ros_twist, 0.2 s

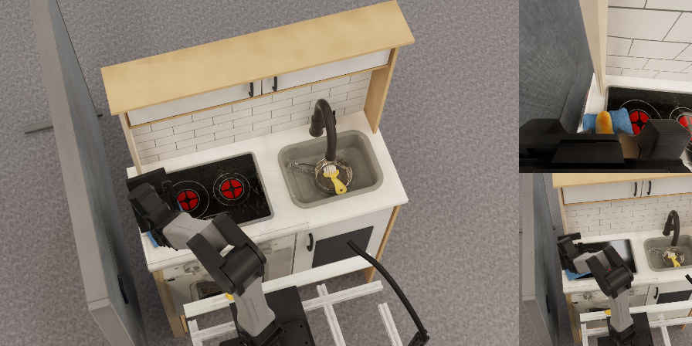R 378 162 26, 73 5 -69, 9 -100 1, 52. Camera -424 135 1727, 44 -13 -89, -27 -96 0

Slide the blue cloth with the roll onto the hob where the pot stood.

twist: {linear: {x: -0.053, y: -0.016, z: -0.045}, angular: {x: 0.00, y: 0.08, z: 0.36}}
gripper: {position: 0.052}
